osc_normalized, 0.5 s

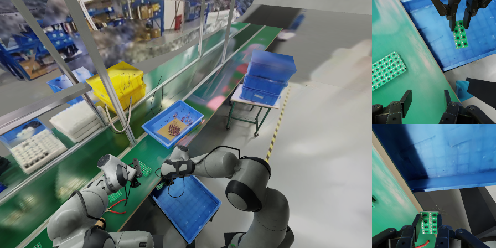R 359 185 274, -25 39 -89, -82 -57 -2, 28. L 360 349 332, 9 -25 -96, -92 -40 2, 54. Camera -50 46 1326, 68 -2 -73, -3 -100 1

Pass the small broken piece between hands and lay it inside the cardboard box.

[0.200, 0.482, 0.155, -0.003, 0.002, -0.189, 0.72, -0.004, 0.000, 0.001, -0.005, 0.006, 0.008, -0.22]
